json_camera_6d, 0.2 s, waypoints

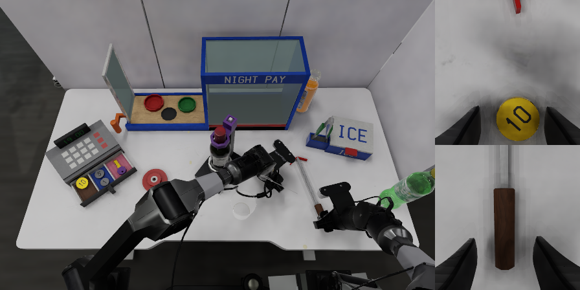R 324 211 796, -5 25 97, 97 -21 11, 46. L 167 100 889, 28 28 92, 56 73 -39, 51. Camera 855, -1 -47 -88
{"right": {"position": [0.324, 0.211, 0.796], "rotation": [-0.235, -0.943, 0.234, 0.971, -0.214, 0.110], "gripper": 0.046}, "left": {"position": [0.167, 0.100, 0.889], "rotation": [0.784, -0.619, -0.048, 0.556, 0.733, -0.392], "gripper": 0.051}}

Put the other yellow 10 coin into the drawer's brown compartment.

{"right": {"position": [0.323, 0.211, 0.796], "rotation": [-0.227, -0.945, 0.237, 0.973, -0.209, 0.101], "gripper": 0.046}, "left": {"position": [0.171, 0.101, 0.895], "rotation": [0.784, -0.618, -0.064, 0.549, 0.738, -0.392], "gripper": 0.052}}
